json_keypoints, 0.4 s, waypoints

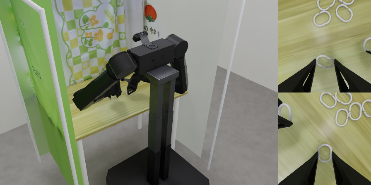R 431 -67 34, 27 27 -92, 71 -70 0, 37. L 434 72 43, 27 -10 -96, -33 -94 0, 49. Base. Camera -984 941 1216, 65 -51 -56, -62 -79 0
{"right": {"points": [398.0, -100.4, 144.8, 410.4, -47.5, 34.0, 451.1, -87.4, 34.2]}, "left": {"points": [400.9, 84.3, 158.2, 422.3, 39.5, 43.5, 445.2, 104.9, 43.2]}, "base": [0.0, 0.0, 0.000]}

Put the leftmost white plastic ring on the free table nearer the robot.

{"right": {"points": [381.7, -87.1, 141.7, 397.8, -35.3, 32.2, 431.1, -67.8, 31.5]}, "left": {"points": [388.6, 83.4, 153.2, 413.2, 45.5, 39.0, 432.4, 94.6, 39.0]}, "base": [-0.2, 0.0, 0.001]}
